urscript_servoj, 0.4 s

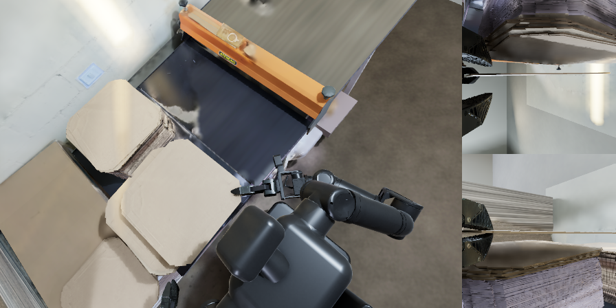R joints 55 -22 -14 -144 -110 37 6, 259 -75 307, 68 73 -2, -1 -1 -100, 4. L joints 45 29 58 -104 124 89 -21, 213 318 314, 63 -78 1, 0 1 100, 38. Camera 75 -52 1259, 30 -13 -95, -74 -66 -14
servoj([0.9625, -0.3925, -0.2418, -2.5170, -1.9182, 0.6371, 0.1096]) # right
rq_move(245) # right
servoj([0.7922, 0.4997, 1.0169, -1.8147, 2.1581, 1.5469, -0.3693]) # left
rq_move(152) # left

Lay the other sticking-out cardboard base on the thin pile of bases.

servoj([0.8902, -0.3761, -0.1445, -2.5237, -1.8838, 0.6242, 0.0468]) # right
rq_move(255) # right
servoj([0.8300, 0.5171, 1.0098, -1.8454, 2.1017, 1.5181, -0.4466]) # left
rq_move(150) # left
